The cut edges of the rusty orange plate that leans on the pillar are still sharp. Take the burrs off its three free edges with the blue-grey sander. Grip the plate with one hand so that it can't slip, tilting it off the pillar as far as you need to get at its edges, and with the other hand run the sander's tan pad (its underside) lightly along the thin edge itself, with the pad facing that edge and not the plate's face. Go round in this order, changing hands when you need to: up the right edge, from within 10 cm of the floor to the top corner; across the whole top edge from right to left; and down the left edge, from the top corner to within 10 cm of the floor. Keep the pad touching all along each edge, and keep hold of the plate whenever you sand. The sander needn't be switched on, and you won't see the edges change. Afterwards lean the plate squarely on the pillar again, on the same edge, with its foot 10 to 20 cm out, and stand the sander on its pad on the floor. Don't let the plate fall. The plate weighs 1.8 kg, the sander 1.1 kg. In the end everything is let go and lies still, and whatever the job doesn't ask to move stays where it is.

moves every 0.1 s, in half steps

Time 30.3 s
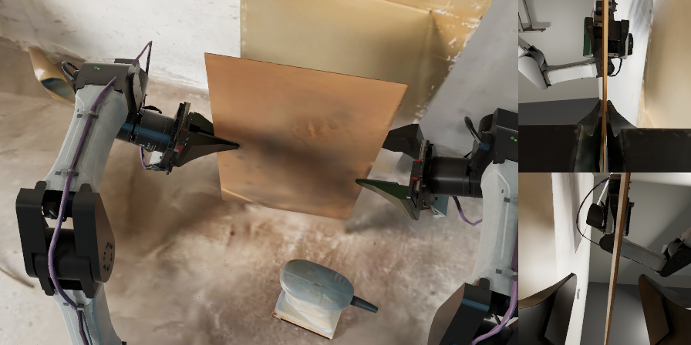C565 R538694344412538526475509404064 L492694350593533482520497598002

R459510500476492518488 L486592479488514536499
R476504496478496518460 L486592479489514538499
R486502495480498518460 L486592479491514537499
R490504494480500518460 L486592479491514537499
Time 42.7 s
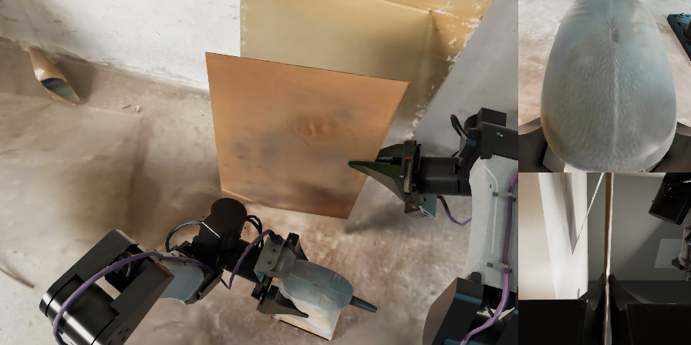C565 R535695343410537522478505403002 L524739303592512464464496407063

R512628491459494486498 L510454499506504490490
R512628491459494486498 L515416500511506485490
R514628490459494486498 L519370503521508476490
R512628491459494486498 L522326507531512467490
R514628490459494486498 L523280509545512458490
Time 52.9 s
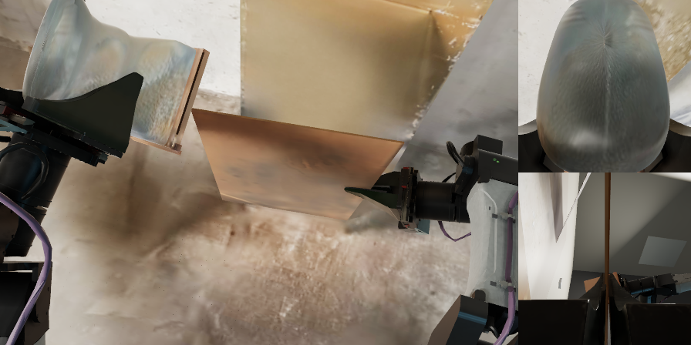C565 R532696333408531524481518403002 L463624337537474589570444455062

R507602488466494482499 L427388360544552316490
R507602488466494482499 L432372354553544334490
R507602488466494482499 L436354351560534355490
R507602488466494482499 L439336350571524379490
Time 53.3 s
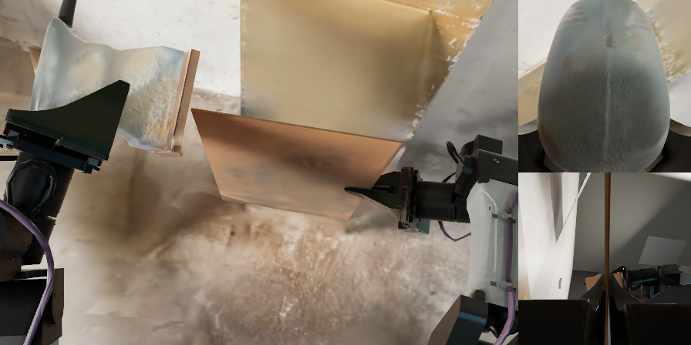C565 R532696333408531524481518403002 L460633337529474592536414464062

R507602488466494482499 L447316348579514406490
R507602488466494482499 L459296347589504436490
R507602488466494482499 L472278342597498459490
R507602488466494482499 L481274336600496473490
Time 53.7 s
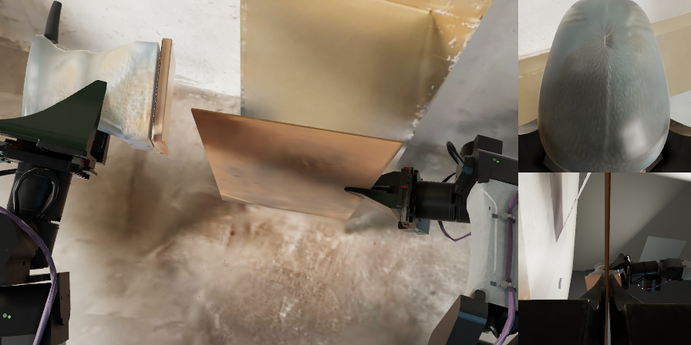C565 R532696333408531524481518403002 L456636339522473594512405470062

R507602488466494482499 L484282337600494479490
R507602488466494482499 L484290339596492482490
R507602488466494482499 L483294343595492484490
R507602488466494482499 L481296344595490484490
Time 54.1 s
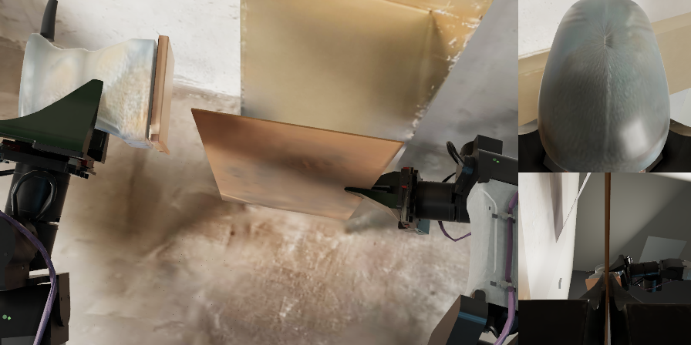C565 R532696333408531524481518403002 L456634338522471593510406468062

R507602488466494482499 L484298345593492485490
R507602488466494482499 L484298345593492485490
R507602488466494482499 L484298345593492485490
R507602488466494482499 L484298345593492485490
R507602488466494482499 L498304370585500487490
R507602488466494482499 L510310394578508489490
R507602488466494482499 L517308397576512489490
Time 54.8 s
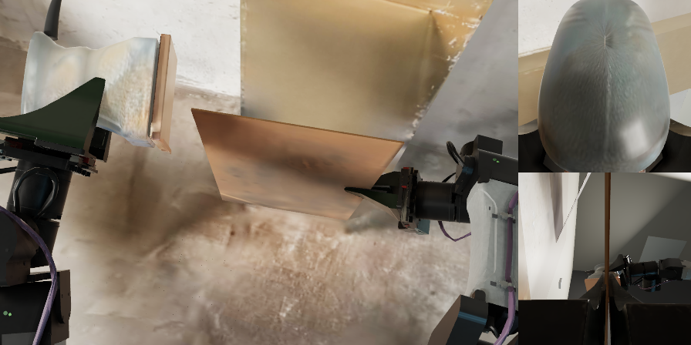C565 R532696333408531524481518403002 L457635340524473593508405470062

R507602488466494482499 L524300391576514491490
R507602488466494482499 L515286370581508488490
R507602488466494482499 L505272350589502486490
R507602488466494482499 L504268344594502487490
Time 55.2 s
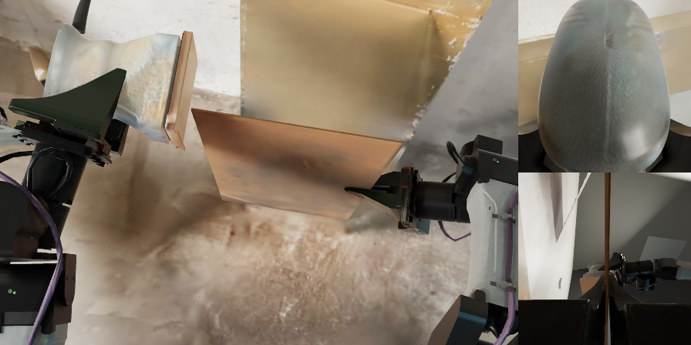C565 R532696333408531524481518403002 L462638343530479593507403476062

R507602488466494482499 L504276344592504487490
R507602488466494482499 L505314363583504493490
R507602488466494482499 L507350379576504497490
R507602488466494482499 L501368382572500500490
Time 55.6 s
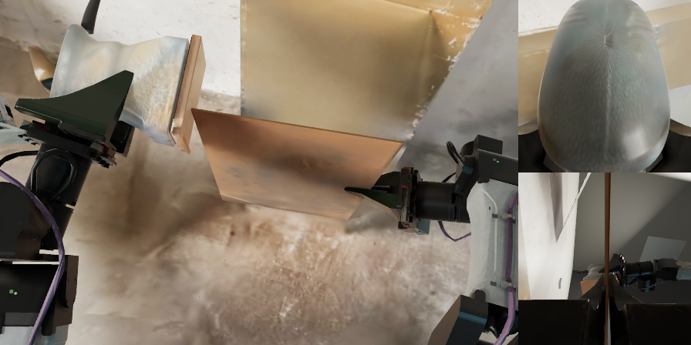C565 R532696333408531524481518403002 L464638342532479592507403475062

R507602488466494482499 L500386386571498503490
R507602488466494482499 L503388390571500503490
R507602488467494484499 L505384396573500502490
R507602488467494484499 L506382402573502502490
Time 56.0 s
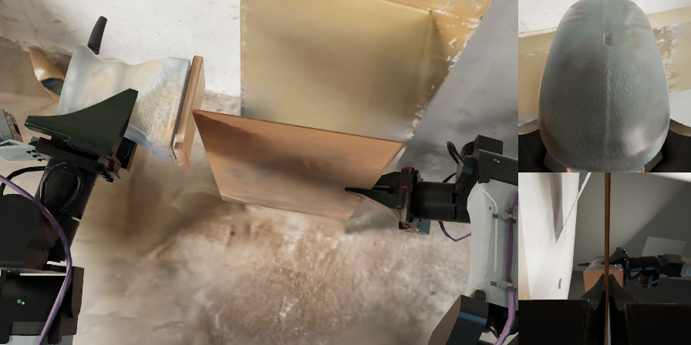C565 R533696333408532524481518403002 L463648342531484594509402480062

R507602488467494484499 L506382408573502504490
R507602488467494484499 L507378412575502502490
R505602488467494484499 L507370412576502499490
R505602488467494484499 L507362414578502499490
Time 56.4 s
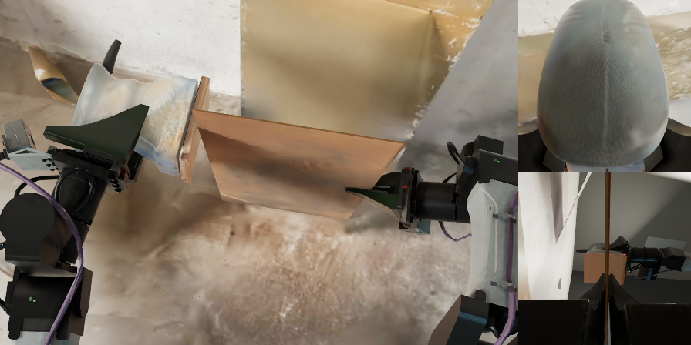C565 R533696333408532524481518403002 L463661344531493595514402488062

R507602488467494484499 L508352416580504496490
R507602488467494484499 L506348418581504496490
R505602486467494484499 L507346422581504494490
R505602488467494484499 L508348426581504494490
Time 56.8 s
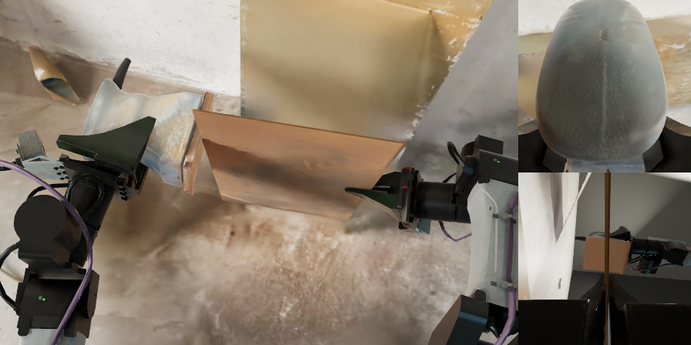C565 R533696333408532524481518403002 L463672345530499595516401494063

R505602488467494484499 L508346432581504494490
R507602488467494484499 L509346438581504494490
R505602488467494484499 L508346442581504492490
R505602488467494484499 L511348452579504493490
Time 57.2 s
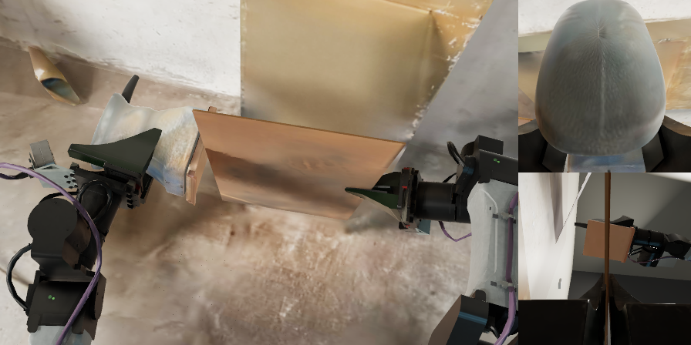C565 R533696333408532524481518403002 L463682346530505595518402499063

R505602488467494484499 L511354462577504493490
R505602488467494484499 L512362472573504494490
R507602488467494484499 L512372483568504493490
R505602488467494484499 L513374484566504494490
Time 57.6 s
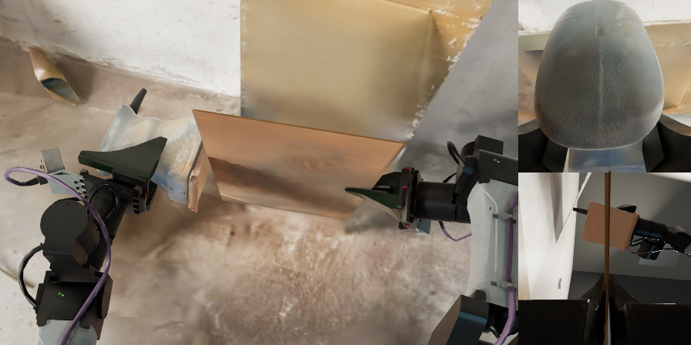C565 R533696333408532524481518403002 L463693348529511595519402505063

R505602488467494484499 L511370485568504493490
R505602488467494484499 L511358485572504492490
R505602488467494484499 L512350489576504491490
R507602488467494484499 L513344495578504491490
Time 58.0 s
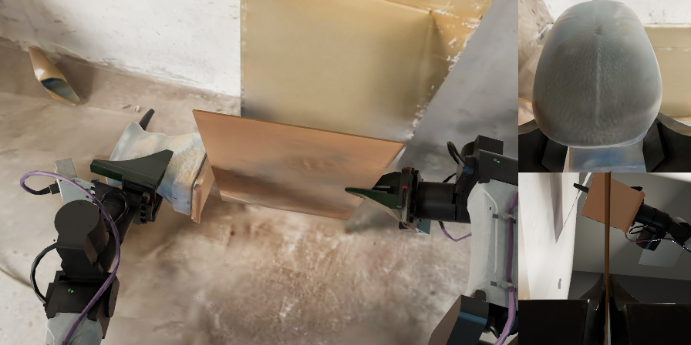C565 R533696333408532524481518403002 L463706349528520594520403515064

R507602488467494484499 L514344499580504490490
R505602488467494484499 L513346503578504491490
R505602488467494484499 L514348505578504491490
R505602488467494484499 L515350509576504491490
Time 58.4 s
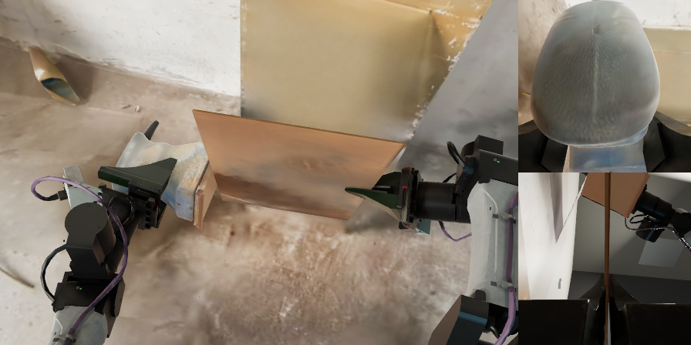C565 R533696333408532524481518403002 L463716349527525593521404519064

R507602488467494484499 L516348513576504489490
R505602488467494484499 L517346516576504489490
R505602488467494484499 L517344518578504489490
R505602488467494484499 L518340522578504489490
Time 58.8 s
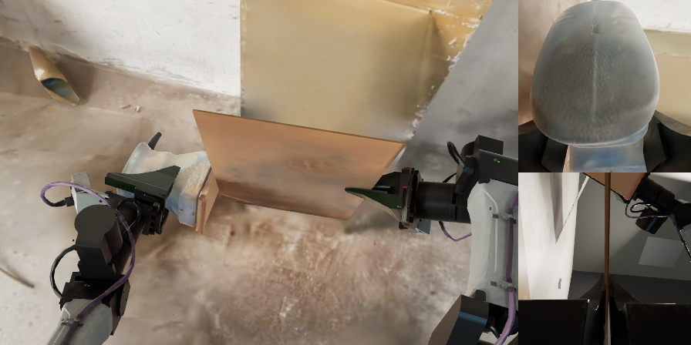C565 R533696333408532524481518403002 L463726350526530592523406525064

R505602488467494484499 L518338524577506487490
R505602488467494484499 L519334526579506486490
R505602488467494484499 L519332528579506486490
R505602488467494484499 L523332527578508480490
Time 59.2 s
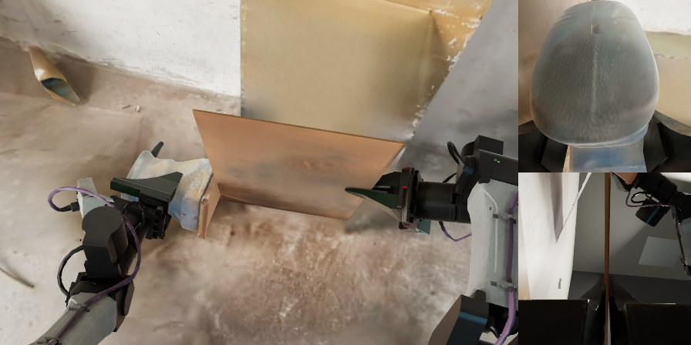C565 R533696333408532524481518403002 L463733350524535591523407529064

R505602488467494484499 L530332528576512473490
R505602488467494484499 L534332527575516469490
R507602488467494484499 L537334526572518465490
R505602488467494484499 L539334523572520465490
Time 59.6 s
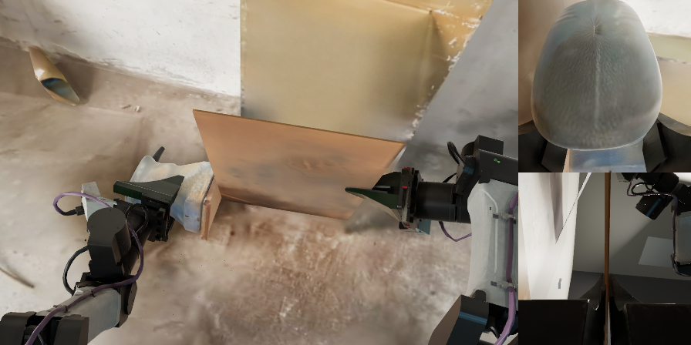C565 R533696333408532524481518403002 L463739351525536590520407532064

R505602488467494484499 L539334523572520467490
R505602488467494484499 L541332523573520469490
R505602488467494484499 L540332521571520472490
R505602488467494484499 L518300529582514475490
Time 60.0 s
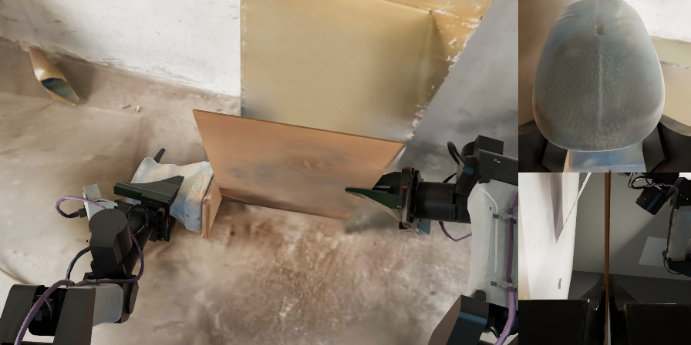C565 R533696333408532524481518403002 L463741352526536590516407533063

R505602488467494484499 L495274536593508476490
R505602488467494484499 L474264546597506484490
R505602488467494484499 L458258554598502490490
R505602488467494484499 L455260557597498494490
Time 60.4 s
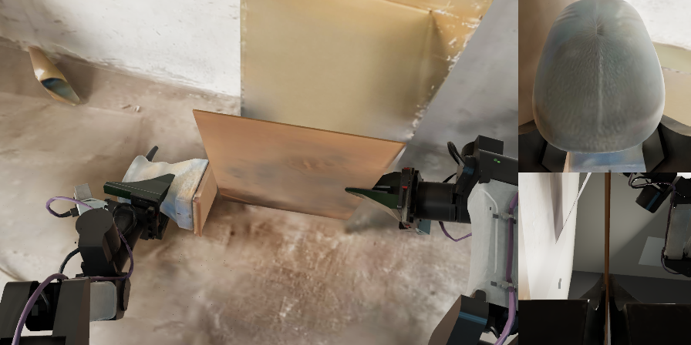C565 R533696333408532524481518403002 L458740354526533591511406531063

R505602488467494484499 L461262559597500498490
R505602488467494484499 L484270551595504501490
R505602488467494484499 L498278542591508502490
R505602488467494484499 L507286535589508502490
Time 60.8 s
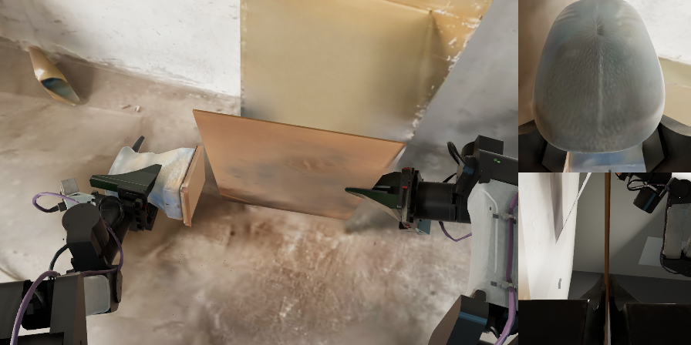C565 R533696333408532524481518403002 L454737356525530592510405528063

R505602488467494484499 L506288533589508502490
R505602488467494484499 L503288534589504502490
R505602488467494484499 L501288535589504502490
R505602488467494484499 L501286535589504502490
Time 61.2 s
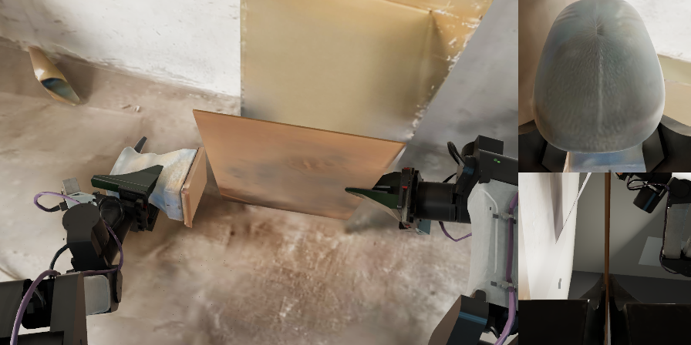C565 R533696333408532524481518403002 L455737356526530592510405528063

R505602488467494484499 L501286535590504504490
R505602488467494484499 L487262538603498515490
R505602488467494484499 L473236542616494526490
R505602488467494484499 L452216547627484544490
R505602488467494484499 L436200549635476559490
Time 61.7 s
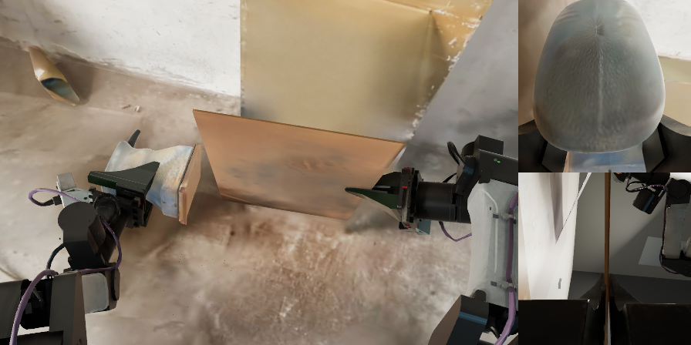C565 R533696333408532524481518403002 L452735358522526594520404521063

R505602488467494484499 L428202549635470575490
R505602488467494484499 L423206546632466588490
R505602488467494484499 L421218545626464600490
R505602488467494484499 L419226545622462605490
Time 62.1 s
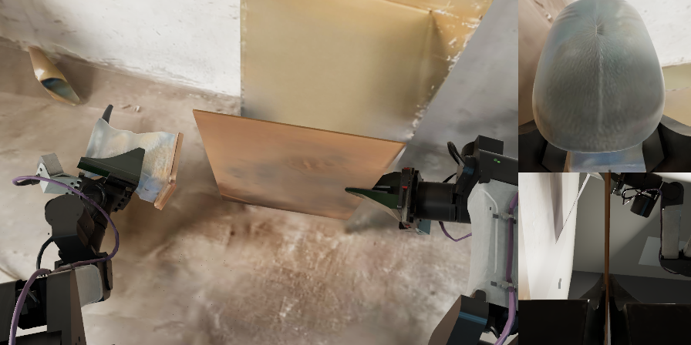C565 R533696333408532524481518403002 L442730364511516598554416508063

R505602488467494484499 L418224541619460610490
R507602488467494484499 L417224539615458613490
R505602488467494484499 L419230537608458611490
R505602488467494484499 L420236535606458607490
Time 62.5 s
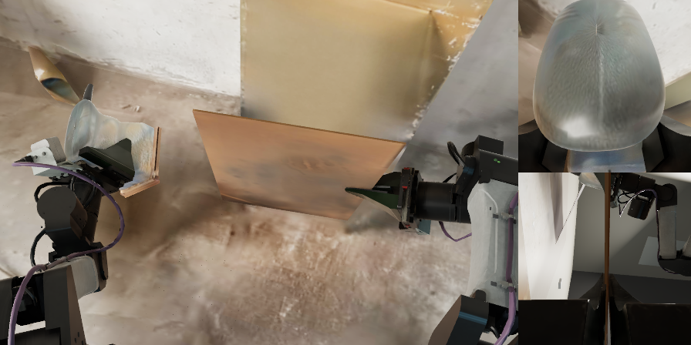C565 R533696333408532524481518403002 L433726369502509600586449503063

R505602488467494484499 L423240532599460599490
R505602488467494484499 L427242529598462593490
R505602488467494484499 L432242525595466583490
R505602488467494484499 L436242524593468575490
